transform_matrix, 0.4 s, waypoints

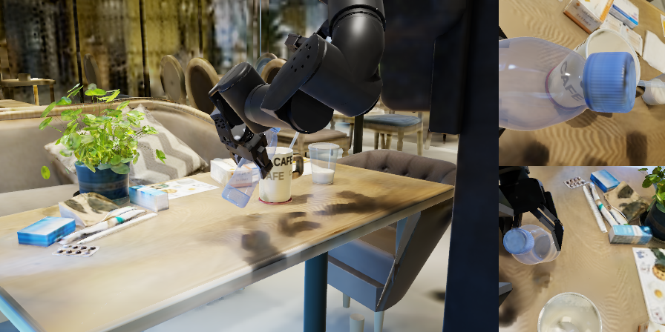R 252 90 265, 25 56 -79, 1 -82 -58, 57. L 273 192 119, 32 -58 -75, -95 -17 -27, 63. Camera -578 1040 402, 70 -68 -23, -70 -71 0
right matrix: 0.969 0.010 0.248 0.252 -0.134 -0.818 0.559 0.090 0.208 -0.575 -0.791 0.265; gripper: 0.057
left matrix: -0.026 -0.947 0.322 0.273 -0.799 -0.173 -0.575 0.192 0.600 -0.272 -0.752 0.119; gripper: 0.063

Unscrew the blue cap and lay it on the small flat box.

right matrix: 0.982 -0.120 0.144 0.250 -0.181 -0.812 0.555 0.105 0.050 -0.571 -0.819 0.264; gripper: 0.058
left matrix: -0.027 -0.947 0.320 0.273 -0.800 -0.171 -0.575 0.192 0.599 -0.272 -0.753 0.119; gripper: 0.022
